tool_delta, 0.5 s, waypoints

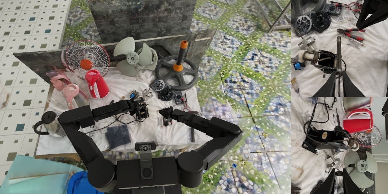R 97 1188 537, -83 38 40, -25 -90 35, 12. L -53 1113 535, 56 76 32, 40 9 -91, 11. Camera 1385, -1 87 49, 100 1 0

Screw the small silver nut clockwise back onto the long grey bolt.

R476550492462492479488 L503499502500500500489
